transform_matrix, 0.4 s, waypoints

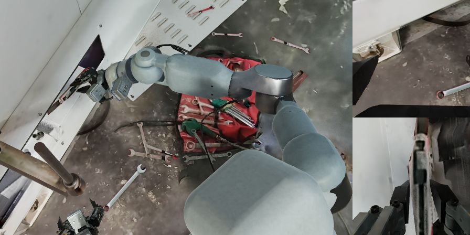R 706 -21 321, 59 59 -56, 59 16 79, 26. L 419 210 242, 80 -12 -59, -15 -99 -1, 101. Camera 28 140 1587, 28 -25 -93, -66 -75 0
right matrix: -0.553 0.593 0.585 0.706 0.794 0.161 0.586 -0.021 0.254 0.789 -0.560 0.321; gripper: 0.026
left matrix: 0.581 -0.153 0.799 0.419 -0.096 -0.988 -0.119 0.210 0.808 -0.008 -0.589 0.242; gripper: 0.101

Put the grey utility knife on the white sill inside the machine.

right matrix: -0.549 0.594 0.588 0.720 0.798 0.162 0.581 -0.018 0.249 0.788 -0.563 0.309; gripper: 0.000
